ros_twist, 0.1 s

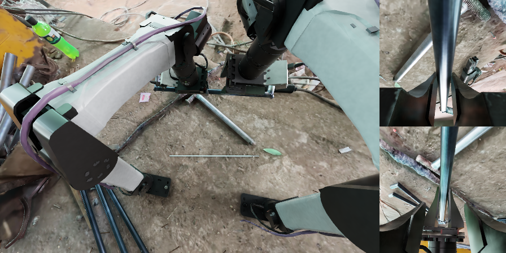R 352 -19 188, 15 15 -98, -98 -8 -17, 55. L 357 45 131, 16 -9 -98, 99 4 15, 19. Camera 94 6 551, 28 16 -95, 17 -98 -11

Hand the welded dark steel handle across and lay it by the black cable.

right_twist: {linear: {x: 0.008, y: 0.012, z: -0.072}, angular: {x: 0.00, y: 0.00, z: 0.00}}
right_gripper: {position: 0.055}
left_twist: {linear: {x: 0.000, y: 0.000, z: 0.000}, angular: {x: 0.00, y: 0.00, z: 0.00}}
left_gripper: {position: 0.000}
